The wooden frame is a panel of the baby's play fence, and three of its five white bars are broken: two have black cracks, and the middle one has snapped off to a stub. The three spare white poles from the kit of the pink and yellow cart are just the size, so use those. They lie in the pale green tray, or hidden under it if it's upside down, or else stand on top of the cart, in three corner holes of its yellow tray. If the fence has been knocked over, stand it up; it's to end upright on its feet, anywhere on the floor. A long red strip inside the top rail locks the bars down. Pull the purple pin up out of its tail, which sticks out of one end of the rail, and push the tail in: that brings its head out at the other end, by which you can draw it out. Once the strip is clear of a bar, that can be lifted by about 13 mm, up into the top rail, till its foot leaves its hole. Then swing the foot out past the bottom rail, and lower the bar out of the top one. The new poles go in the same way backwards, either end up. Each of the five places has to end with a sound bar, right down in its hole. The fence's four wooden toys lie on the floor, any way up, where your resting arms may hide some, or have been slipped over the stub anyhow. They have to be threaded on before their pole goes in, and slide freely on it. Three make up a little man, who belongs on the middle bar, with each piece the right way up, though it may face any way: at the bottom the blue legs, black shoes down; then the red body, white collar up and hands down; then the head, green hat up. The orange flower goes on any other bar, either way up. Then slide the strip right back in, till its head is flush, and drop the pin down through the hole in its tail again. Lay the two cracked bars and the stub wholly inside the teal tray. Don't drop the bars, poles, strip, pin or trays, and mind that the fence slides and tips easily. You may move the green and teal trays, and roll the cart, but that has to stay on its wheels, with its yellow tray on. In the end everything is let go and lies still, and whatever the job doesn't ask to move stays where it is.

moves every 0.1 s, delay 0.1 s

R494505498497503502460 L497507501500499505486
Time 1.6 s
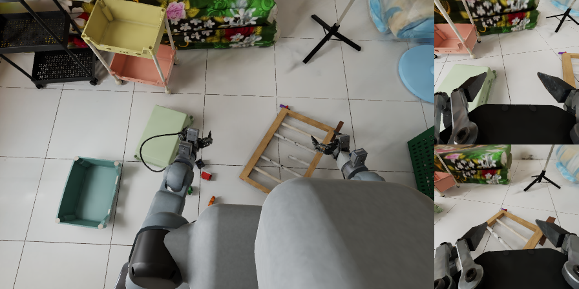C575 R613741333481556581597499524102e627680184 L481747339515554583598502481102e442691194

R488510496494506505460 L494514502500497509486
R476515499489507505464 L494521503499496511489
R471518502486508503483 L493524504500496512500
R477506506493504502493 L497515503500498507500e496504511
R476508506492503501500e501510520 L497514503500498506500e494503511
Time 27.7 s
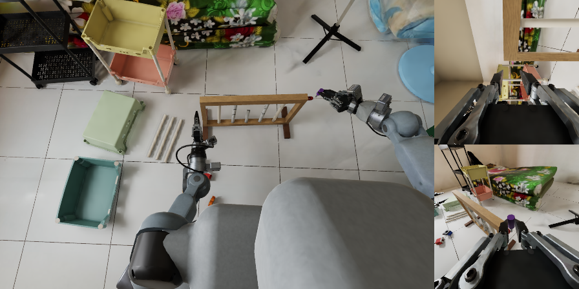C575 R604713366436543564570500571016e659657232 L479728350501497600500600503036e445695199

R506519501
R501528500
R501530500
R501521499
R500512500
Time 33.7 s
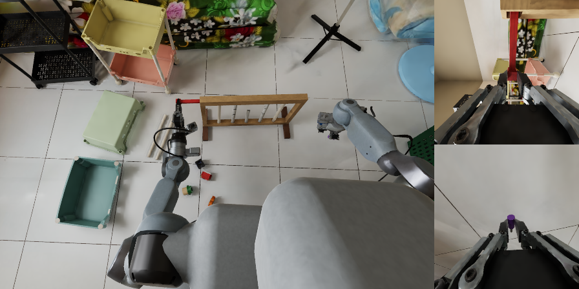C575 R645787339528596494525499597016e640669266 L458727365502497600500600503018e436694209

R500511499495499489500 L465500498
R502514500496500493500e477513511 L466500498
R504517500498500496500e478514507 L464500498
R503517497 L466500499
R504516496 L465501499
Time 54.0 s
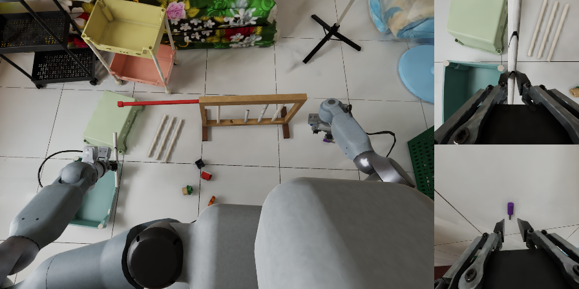C575 R646789339541590488523502597030e628680268 L388757303495592538600507496016e390624212

L465506484493500503490
L476504490496500502490
L477505490496500502490
L473506487494501502490
L466507483492501503490e497493518
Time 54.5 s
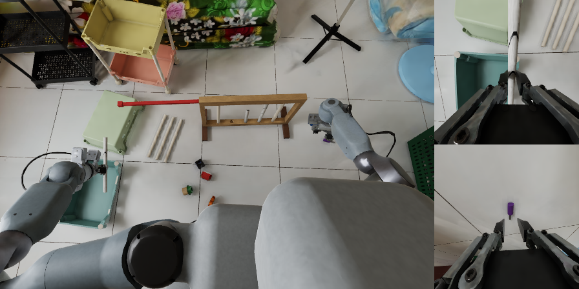C575 R646789339541590488523502597030e628680268 L375760297492595530599510494016e389622216

L476505488495500502490e497494514
L478505488495500502490
L475507484493500502490
L468509481492500504490
L478506486495500503490
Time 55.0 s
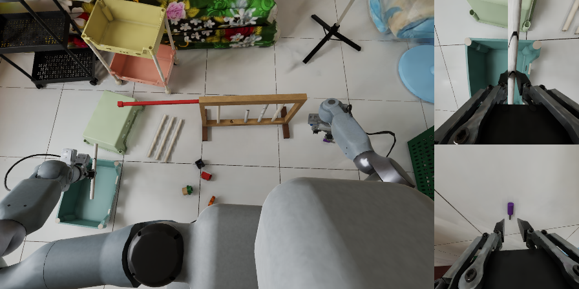C575 R646789339541590488523502597030e628680268 L361762290488597520599514493016e388620223

L480507483494501503490
L476509480492501504490
L471510476490501505490
L481506483493500503490
L484507480493500504490
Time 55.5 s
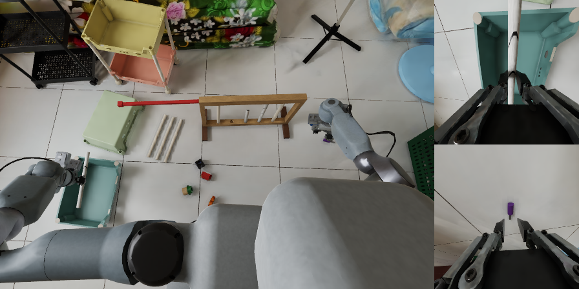C575 R646789339541590488523502597030e628680268 L349766282481598508598520490016e387620232

L482510474490500506490
L484509475490500506490
L488514481493501504490
L490522483494501503490
L492530487495501503490
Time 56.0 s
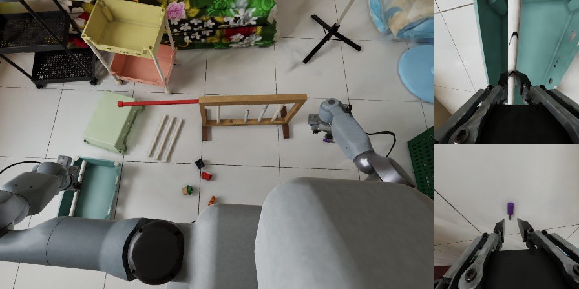C575 R646789339541590488523502597030e628680268 L342771273474596497596526488016e389621244

L495535491497501502490e518522567
L497531491e519524556
L494524489496502502490
L497518490498501502490
L498508494498503502490
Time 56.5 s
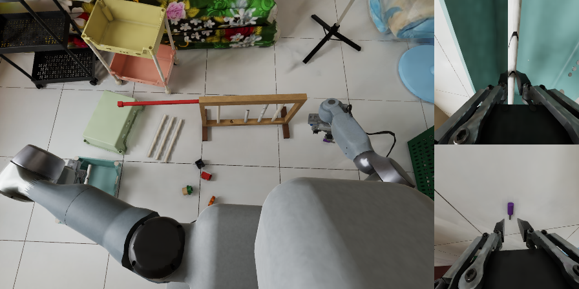C575 R646789339541590488523502597030e628680268 L342786272472596495596527489016e397631271

L496500491497502502490e511507516
L498500493e505503506
L502501499
L502501498
L502501498
